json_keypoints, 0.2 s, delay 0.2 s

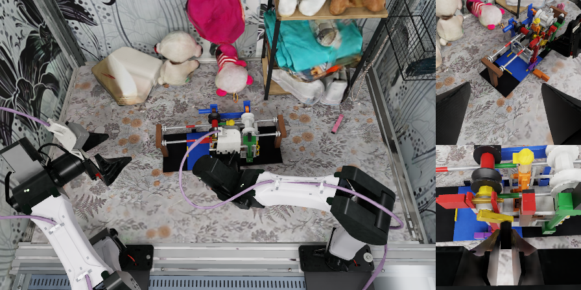R 274 1 139, 93 5 -37, 5 -100 -3, 14. L 211 265 294, 71 -68 -16, -69 -72 1, 89. Camera -157 -10 963, 49 3 -87, 1 -100 -3
{"right": {"points": [162.9, -5.5, 183.9, 273.2, 17.7, 139.4, 274.7, -16.2, 138.5]}, "left": {"points": [126.0, 347.5, 312.3, 173.6, 225.9, 294.2, 249.2, 304.9, 292.9]}}

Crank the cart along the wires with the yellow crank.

{"right": {"points": [156.8, -9.0, 178.6, 264.7, 14.0, 129.4, 267.0, -13.2, 129.4]}, "left": {"points": [125.9, 347.4, 312.3, 173.2, 225.5, 294.2, 249.4, 305.0, 292.8]}}
